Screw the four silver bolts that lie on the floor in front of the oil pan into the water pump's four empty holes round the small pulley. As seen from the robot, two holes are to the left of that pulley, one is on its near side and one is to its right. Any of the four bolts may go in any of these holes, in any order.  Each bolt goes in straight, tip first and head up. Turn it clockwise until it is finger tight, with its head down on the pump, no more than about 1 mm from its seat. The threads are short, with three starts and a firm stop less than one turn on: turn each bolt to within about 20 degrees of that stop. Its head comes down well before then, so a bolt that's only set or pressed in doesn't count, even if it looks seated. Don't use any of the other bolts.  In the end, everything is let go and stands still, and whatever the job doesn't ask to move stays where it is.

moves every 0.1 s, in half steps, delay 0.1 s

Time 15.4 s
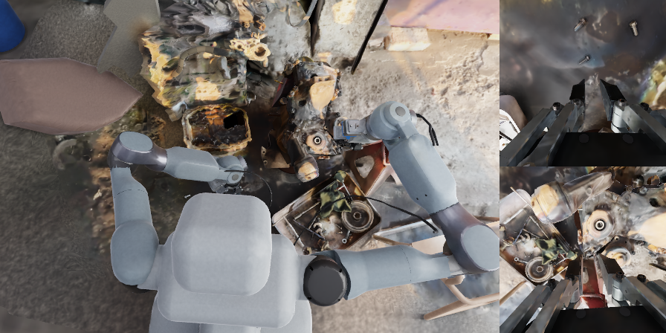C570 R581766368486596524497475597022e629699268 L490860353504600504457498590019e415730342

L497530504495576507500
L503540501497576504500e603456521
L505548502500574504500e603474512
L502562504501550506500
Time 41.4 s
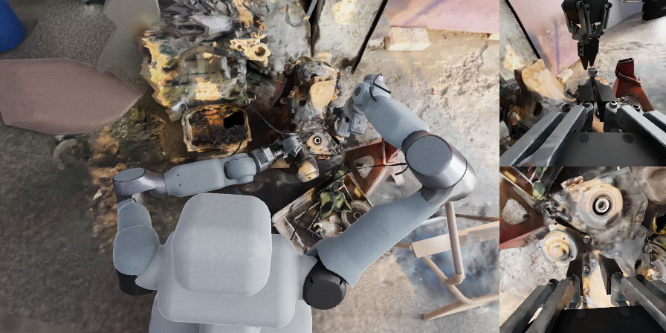C570 R581780396489596526401488502020e601659301 L565776385584515551546528416006e412762323

R479452472508414480500 L539510532
R474456471509416482500 L525508523
R468458472510416484500e471450474 L516504514
R459466472510436488500e452438484 L506502508
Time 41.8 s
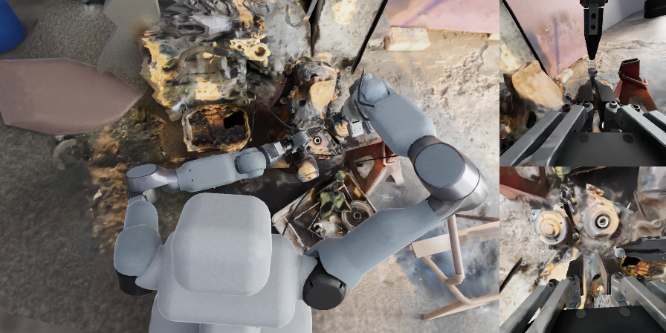C570 R575772391486596525419503442020e600653296 L570778390584515552547528416006e419763326

R465476466505456488500
R477502478502478495500
R487518497
R497516504e481494516
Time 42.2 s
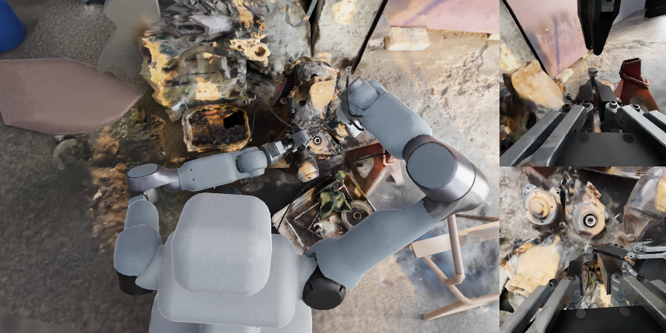C570 R570770387486596525432509427020e594647294 L571778390584515552547528416006e420763326

R499506503e480490510
R505498502
R505498502
R504496503
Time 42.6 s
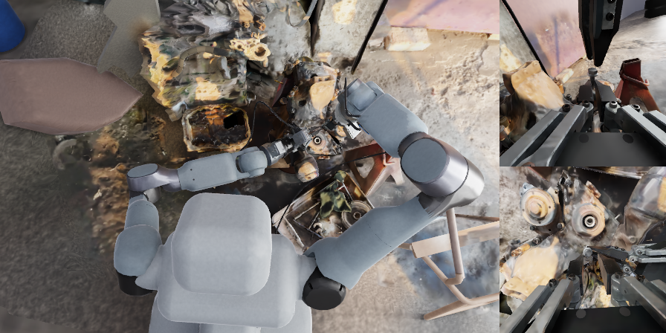C570 R570772387486596525432509427020e592647296 L571778390584515552547528416006e420763326

R503498501
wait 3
R502506504
R500514504
R498518505
R496518505e484500517
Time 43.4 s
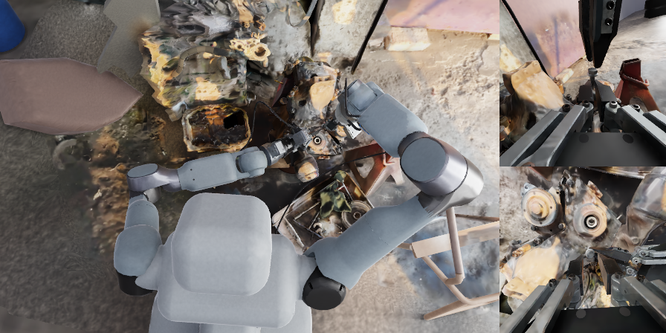C570 R570773387486596525432509427020e592647297 L571778390584515552547528416006e420763326

R496514505e483498515
R503514501
R503508501
hold
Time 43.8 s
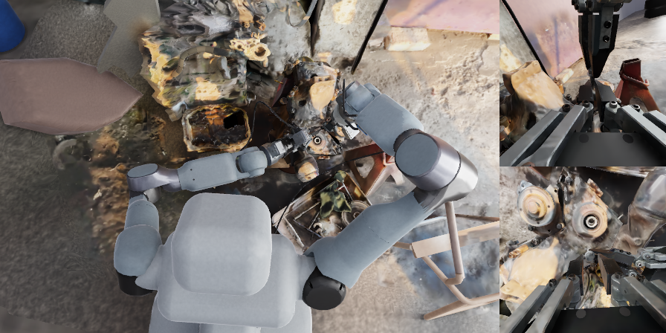C570 R570776388486596525432509427020e590647299 L571778390584515552547528416006e420763326

hold
hold
hold
R500502500500500500480
R500502500500500500480
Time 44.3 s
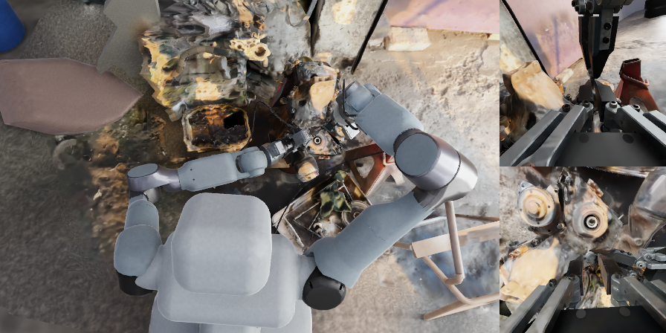C570 R570776388486596525432509427017e590647299 L571778390584515552547528416006e420763326

R500500500500500500488
R500500500500500500488
R500500500500500500488
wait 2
L502500499500500500514
L502500499500500500514
L500500500500500500511
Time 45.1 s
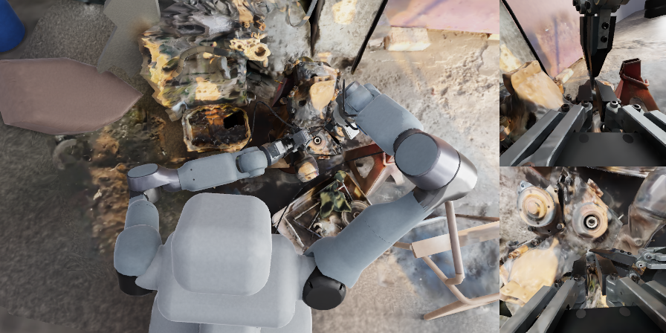C570 R570776388486596525432509427013e590647299 L571778390584515552547528416011e420763326

hold
hold
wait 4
L490498494
L480496488
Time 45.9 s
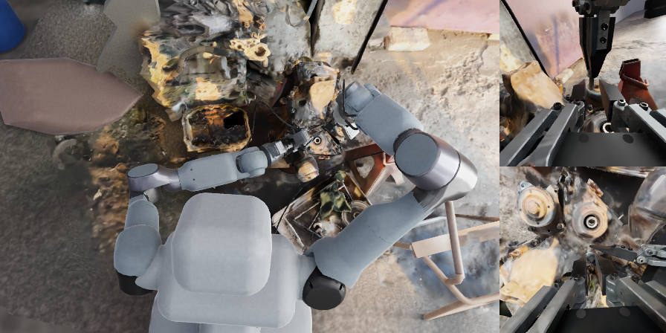C570 R570776388486596525432509427013e590647299 L571778390584515552547528416018e419763326

R505502504 L458494470
R510502511 L439492455
R524504524 L413500439499500503500
R535504534 L398504429497502504500
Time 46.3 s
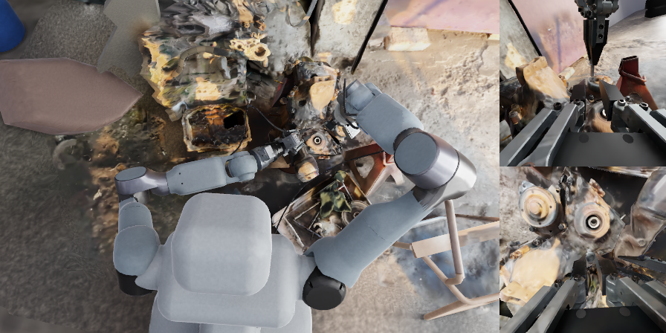C570 R571776390485596525432509427013e590648301 L557777383583516553547529417018e406761320

R540504538503484492490 L393528422479500506500
R539504536504466487490e479508529 L395544423462496508500e407494429
R533508533505454484490 L410552434443488507500e436506432
R533510530506450481490 L423556447428480505500
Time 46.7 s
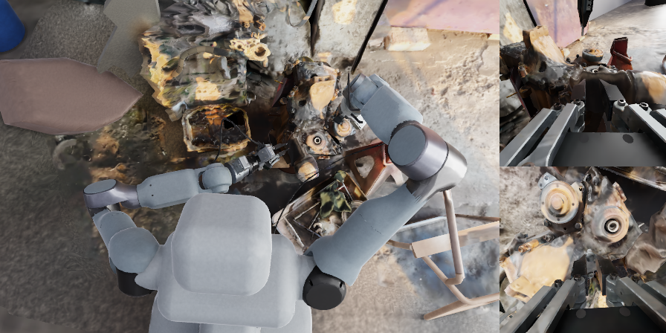C570 R578777397487596525447514417012e588651306 L537786372580531551549513414018e389760311

R528516528506444481490 L436556459429472503500
R526518529506440481490 L441560468432468503500
R525526527505442479490 L444566466432464503500
R521530528505442479490e466518540 L445564472436458506500e508514489
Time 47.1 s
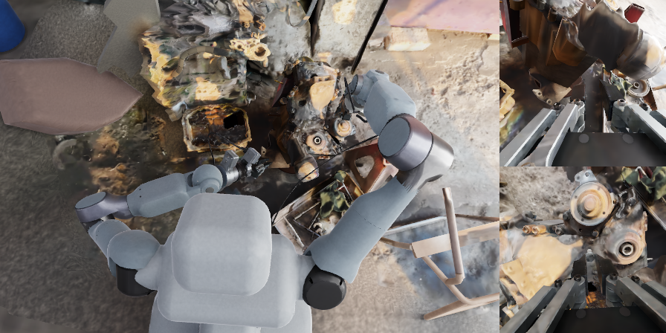C570 R583781403491596525488524404012e584654312 L523800363568559543567473431018e386763302

R512534523503442480490e462518540 L446568469438454507500e512508501
R512534519503444480490 L444566475442452510500
R506540517503452485490 L445572472446448512500
R501544515501460488490 L444572475448444513500
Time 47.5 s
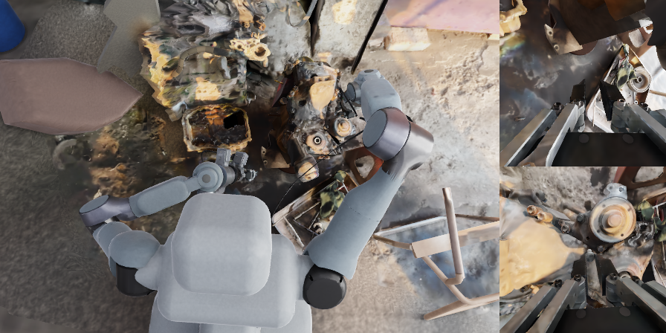C570 R586788408494597525536525410012e578659319 L508816357548582531588455482018e390768300

R496550513499478494490 L446574469450442517500
R494550514501494497490 L442574474454440519500
R493538508 L446572469458438519500e532514510
R494524505e512520505 L442576471461434525500e528506519
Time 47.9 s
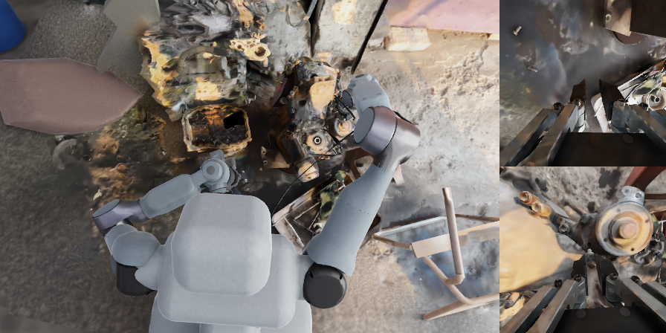C570 R585798410494597524545524414012e577664324 L496831350526595516588470537018e397773300

R498508505e517512498 L446578474466434526500
L451582474472432524500
L446600474480430522500
L447612476487430518500e511514486
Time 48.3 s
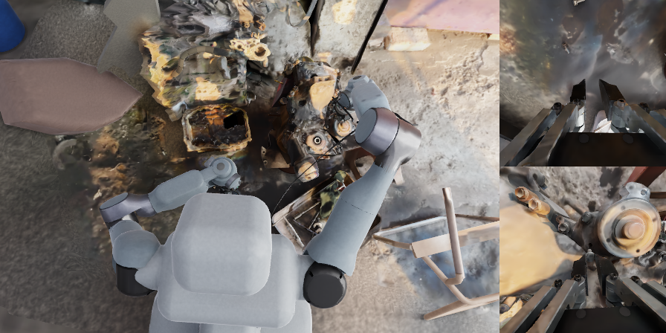C570 R584799411494597524545524414012e578666324 L486845346507600505565492576018e400773303

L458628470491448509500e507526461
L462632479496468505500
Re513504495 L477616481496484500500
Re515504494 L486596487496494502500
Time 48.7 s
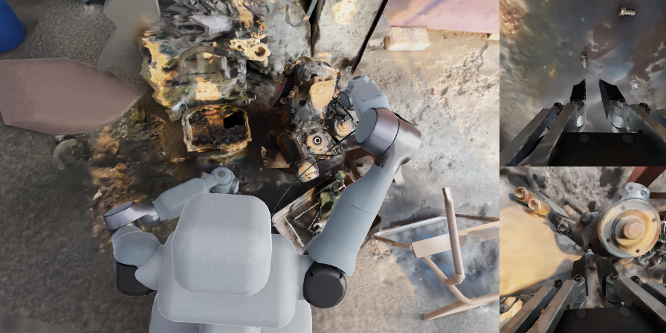C570 R585799411495597524546524414012e579666324 L479870342500600501538499593018e402778297

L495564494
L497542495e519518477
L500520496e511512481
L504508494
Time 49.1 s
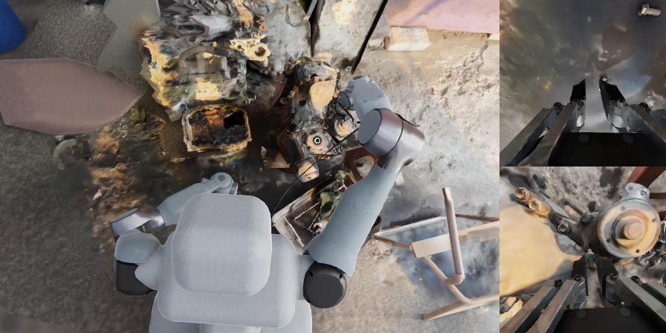C570 R584799411494597524545524414012e580667324 L477882341499600501536500593018e406781292

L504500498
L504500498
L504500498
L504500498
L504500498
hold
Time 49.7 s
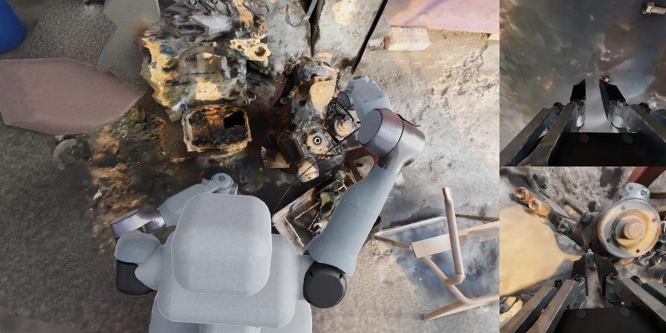C570 R584799411494597524545524414012e580667324 L477882341499600500536500593018e406782292

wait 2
L508502503499504498500
L514504506
L523506515502514499500
L531510520501524502500
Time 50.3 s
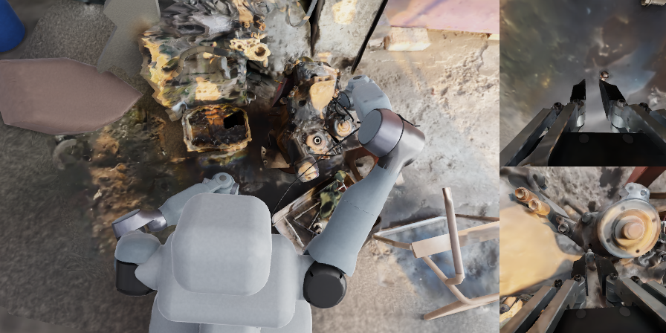C570 R584799411494597524545524414012e580667324 L480882341501600500539500592018e408782293

L524510517501516502500
L514506513501508502500
L501506506
L502502504
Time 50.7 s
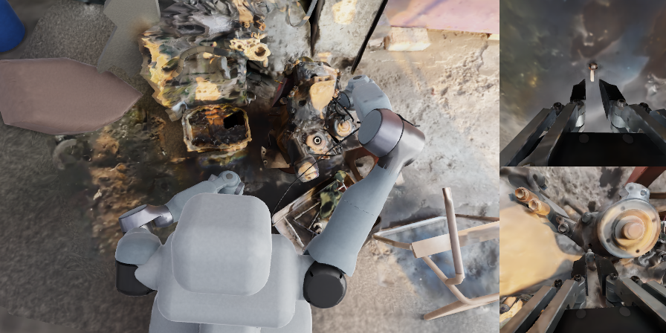C570 R584799411494597524545524414012e580667324 L484884344500600500548500588018e412782296

L499500503
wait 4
R498506501 L498508501
R499512503 L498516501
R498516505 L497528499500502500500
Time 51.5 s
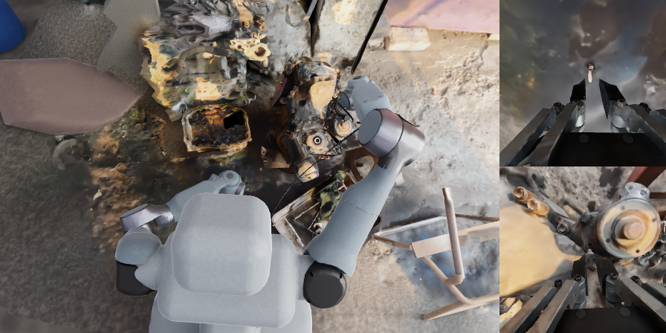C570 R584800410494597524545524414012e580667324 L484884345500600500549500587018e413782297

R497516508 L498538496
R495512507 L497530495
R496508506 L497520495
R496506506 L499512498
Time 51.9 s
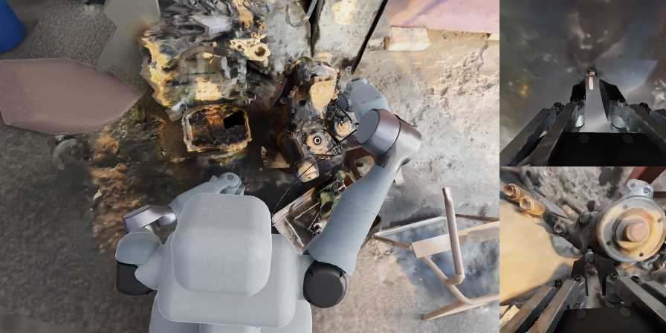C570 R584803411495597524545524414012e580670325 L484890345500600501549500587018e415783296

R496508506 L501510497
R496510506 L501506497499502498482e497494511
R497510504 L501502497499502498482e495494512
R499506503 L494502501501500502490
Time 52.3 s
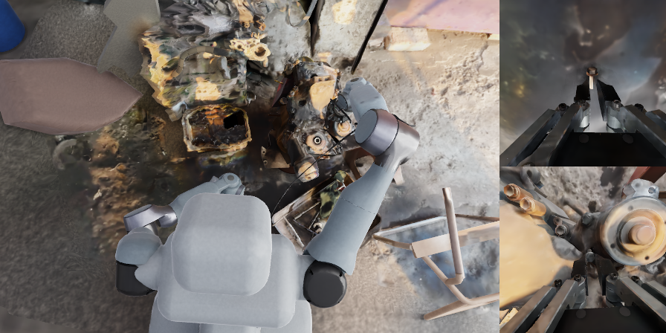C570 R584804412495597525545524414012e580671326 L485891344501600500550500586006e415783297

L495500503
hold
hold
hold
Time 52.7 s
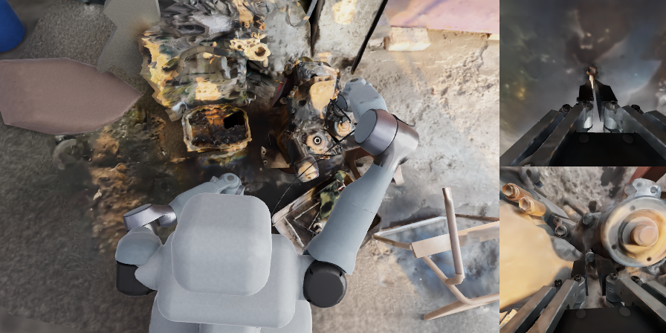C570 R584805412494597524545524414012e580671326 L484891344500600500550499587006e414783297

R498502501 L500490500
R501504502 L500478500
R501506502498526505490 L503450501
R501506502497552513490 L505426504
R501504502497560515490 L514396509501508497496
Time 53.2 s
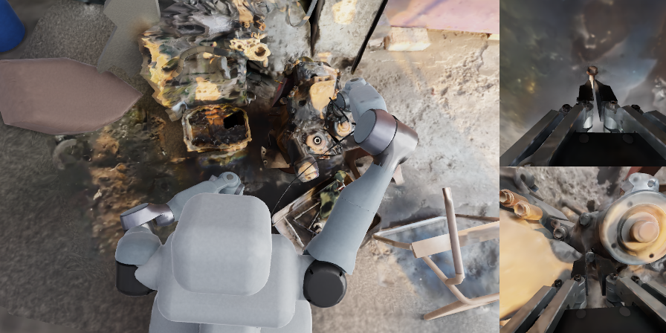C570 R584806413495597524533525409012e580672327 L483885344499600499549501587006e412781298

R500502500497562515490 L522378511503514496496
R500502500497562515490 L532368519511536490496
R500502500497560515490 L539368518516554483496
R501504502497560515490e503504501 L540380517522564477496
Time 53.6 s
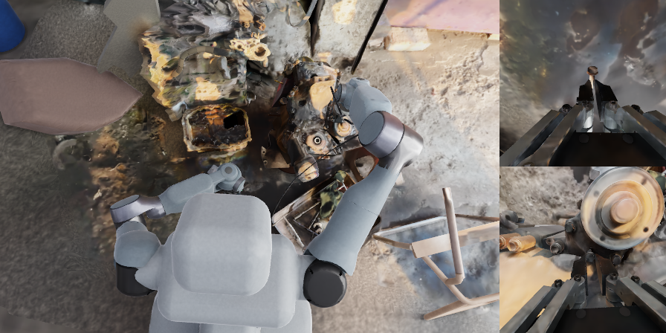C570 R584806413495597524486523404012e583674326 L487862346504600503564496577006e404775304

R501504502498560514490e501504502 L546390519527568475496e435444522
R501506502497560513490 L547402517532566475496e438444519
R501506502498560514490 L549404522536566475496
R501506502497560515490 L552410518541564479496
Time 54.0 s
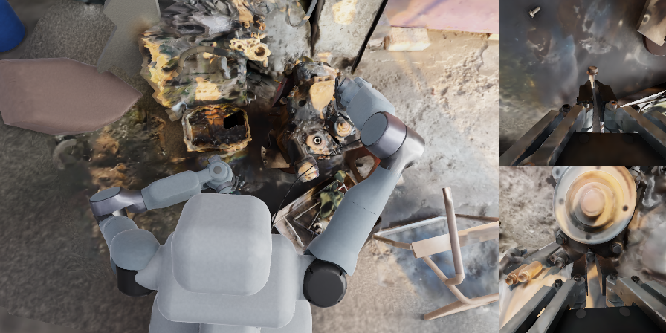C570 R584806413495597524443517420012e585675325 L496841351526595516588470536006e392765307

R501506502497562515490 L556412521546560481496
R501504502498562514490 L561414518547560483496
R501504502498560514490e500502500 L557418520551558485496
R501502502498560514490e489496505 L558418522554552488496e482484496
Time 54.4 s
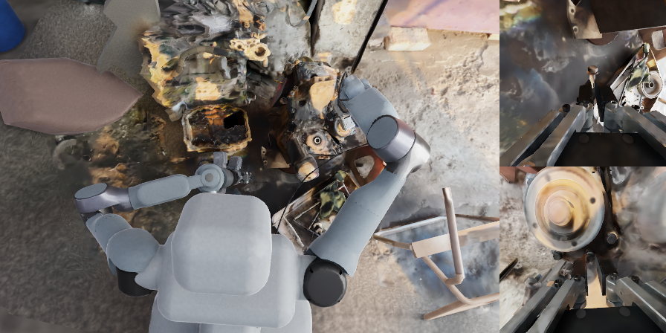C570 R584807413495597524412507454012e589677324 L508823357549582531587455482006e385757308

R503500501497558513490 L557422518555550490496e487488497
R501500502496558513490 L560420516558546490496
R500500500497560515490 L554422522562542493496
R501500502498560514490e489494505 L559422519564538494496
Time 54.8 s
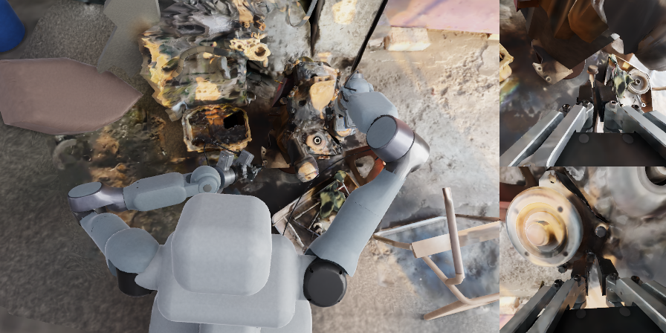C570 R584807413495597524400496497012e588677324 L520806363567561542570468436006e382754309

R501500502498560514490e483492506 L557422523566534498496
R503500501496560513490 L561428523566530498496
R501500502496560513490 L566428529567526495496e528508524
R501500502496560513490 L562448529552516496496e538518521
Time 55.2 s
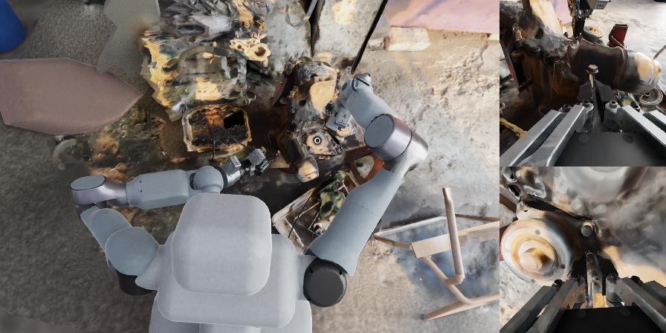C570 R584807413495597524413484547012e588677324 L534786369581532549549510413006e385752314

R501500502498560514490 L558460531538508494496
R501498502498560514490 L543474523524504494496
R500498500497560515490 L526488516513502498496
R500498500498534510490 L511498508
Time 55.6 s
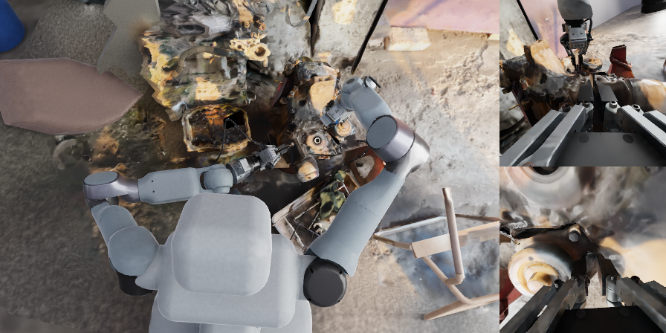C570 R584807413495597524439478576013e589678324 L542781373584520551546524415006e390754317

R501498502501508502490 L506496504
hold
hold
hold
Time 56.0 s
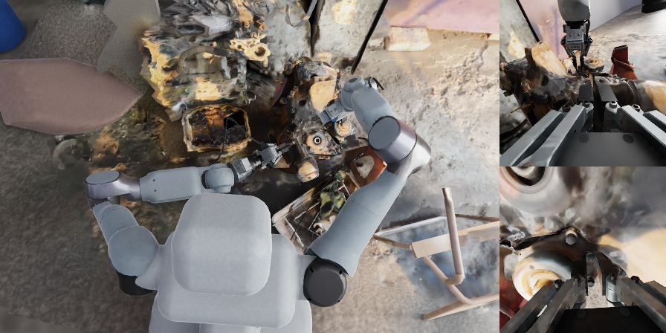C570 R583807413495597524447477582012e590678324 L543780374584520551546526415006e392754318

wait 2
R500500500500500500514 L504498500
L507496501
L512494505502500499496
R497500499500500500494 L514494511504500500496
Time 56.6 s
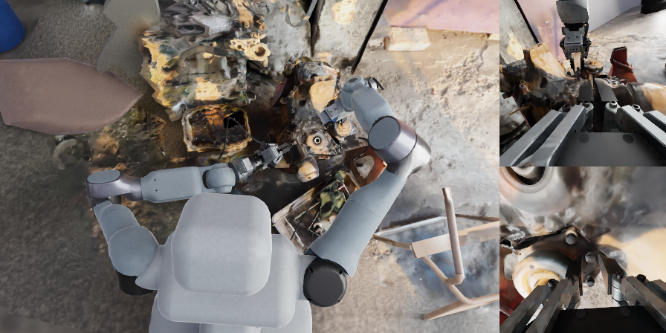C570 R584807413495597524447477582023e590678323 L545780374584519551546526415006e393754319

R498488496500500500491 L523492518506500499496
R499476494500500500493 L529490521505500497496
R503446485500498500504 L537490524
R504424478500496500505 L541490528
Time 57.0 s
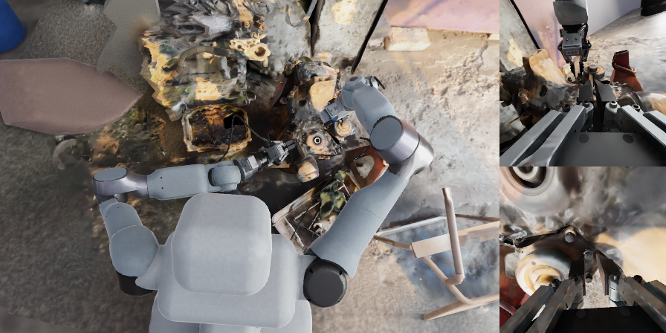C570 R583803412495597524447477582017e590675322 L550778377584517551545528415006e398756321

R501416475501460493500 L549492533
R496422471503426485500 L551496539
R491434469505414484500 L549500538e554516513
R487442466505414484500 L543504536e549516508
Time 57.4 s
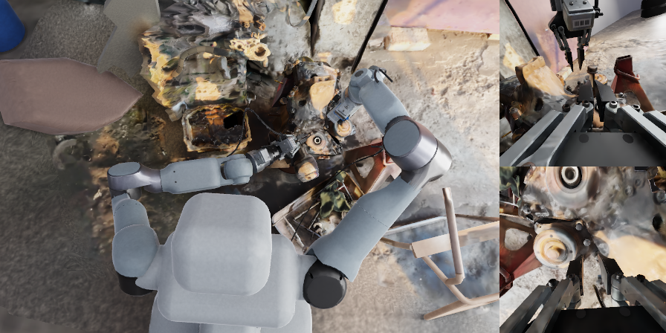C570 R584787408494597525419481556021e593665314 L560776382585516551545528415006e407757326

R481450463505414484500 L535508529
R474452462508412485500 L532510527
R465456457509412486500e509464457 L523506522
R465460453508410485500e499458458 L518504518
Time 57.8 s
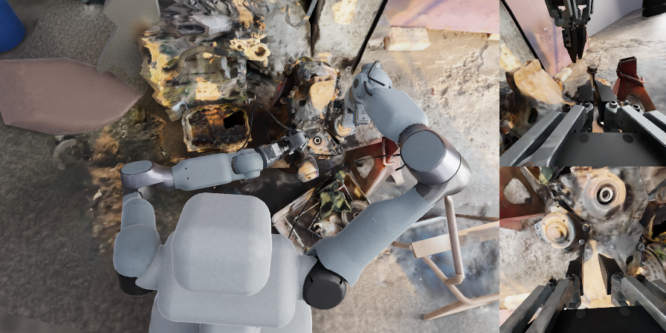C570 R581777401491596526400492494021e598659304 L568777387584517551545528415006e416759328

R466464448507410483500 L512502514
R465466448509414482500 L509500509
R457480448508438489500e468446469 L503500505
R452492446504458494500e457444477
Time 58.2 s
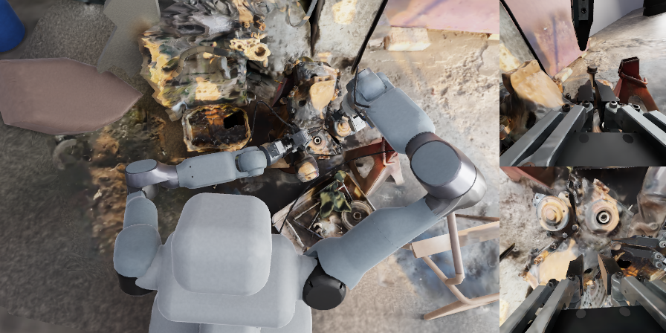C570 R575769392487596526422507437021e598652297 L570778389584517551546528416006e419759329

R475512464499480494500
R490526489
R497520499
R497508499e487494509
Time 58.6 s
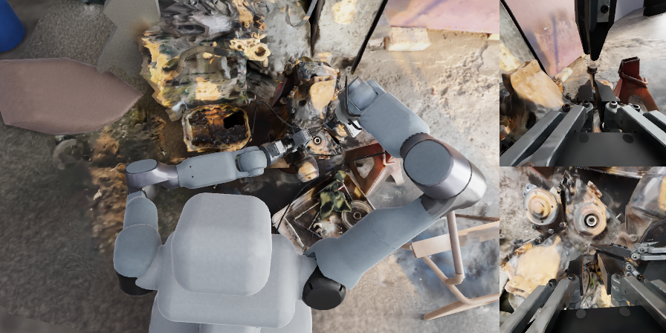C570 R570771387486596525432509427021e593647295 L570778389584517551546528416006e419759329

Re487492505
hold
hold
hold
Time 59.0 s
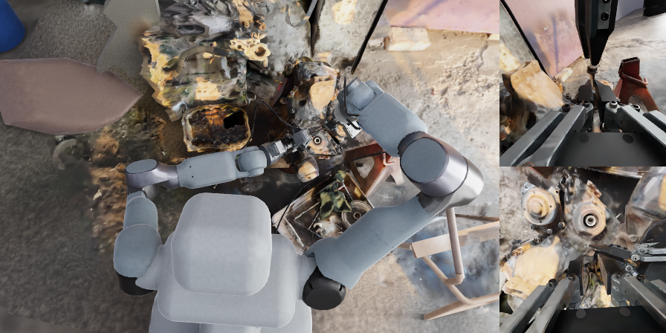C570 R570772387486596525432509427021e592646296 L570778389584516551546528416006e419759329

hold
R500506500
R498512501
R498516501
R498514501
R497510504e482494514
R496510505e480494513
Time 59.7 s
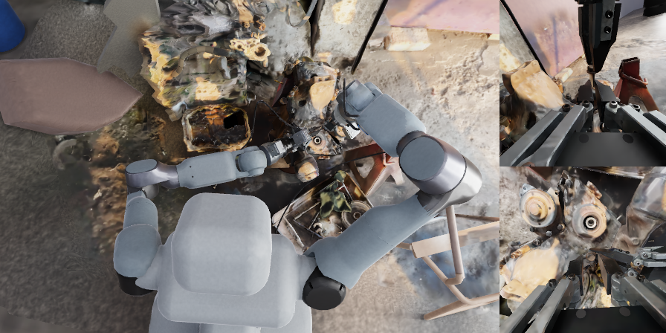C570 R569774387486596525432509428021e592647298 L570778389584516551546528416006e419759329

R501506502
R502504499
hold
hold
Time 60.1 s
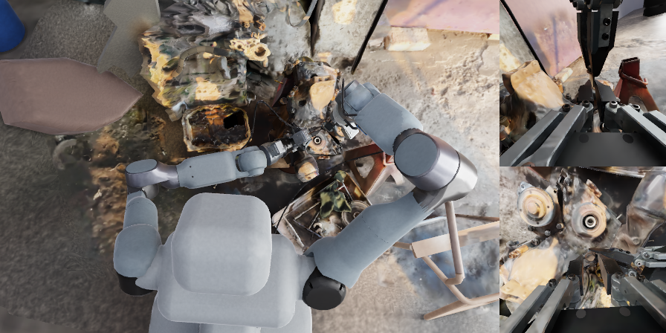C570 R569775388486596525432509427021e589646299 L570778389584516551546528416006e419759329

hold
R502500499
R502500499500500500479
R500500500500500500479
R500498500500500500488
R500498500500500500489
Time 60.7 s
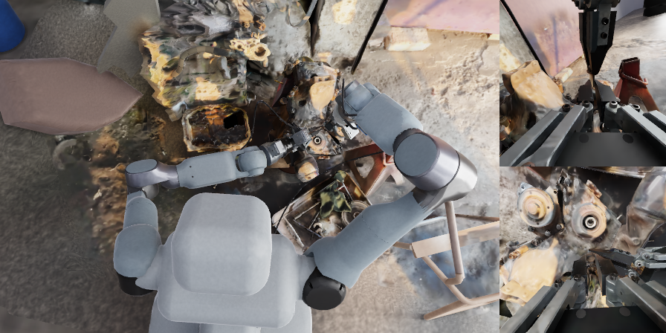C570 R569775388486596524432509428012e589646299 L570778390584516551546528416006e419759329

R500498500500500500489
hold
hold
L500500500501500497514
L500500500501500497513
L500502500500500500511
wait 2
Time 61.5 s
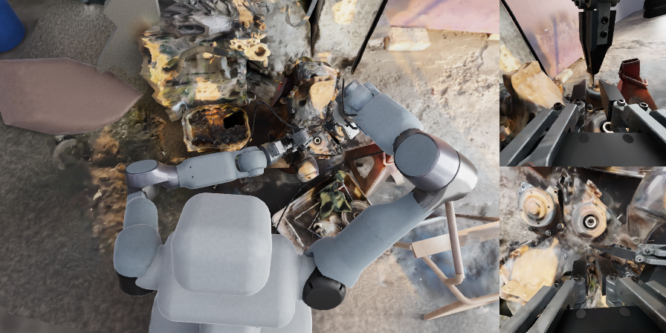C570 R569775388486596525432509428012e589646299 L570778390584515551546528416018e419759328

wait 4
L490498494
L480496488
R506504499 L455494474
R513506498 L438494462
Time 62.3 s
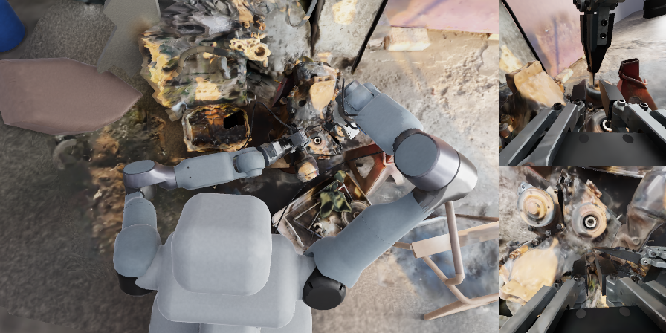C570 R569775388486596525432509427012e590646299 L568777388584515551546528416018e415759327

R531512495 L411500449
R544518493 L395504439498500501500
R554522491503488496490e508506498 L382526441500502518500
R554522491505474493490e506504499 L386538444505506531500e397460452
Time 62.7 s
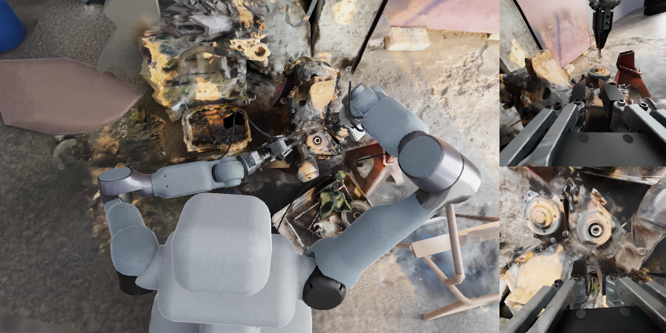C570 R577778387486596525435510425012e592648298 L545780378583520552545531416018e395754320

R549520491508460489490 L394550460514514549500e416442471
R539516493510452488490 L405560472521520563500
R535516493511446486490 L417560487528526567500
R535516493511444483490 L426564491527532565500
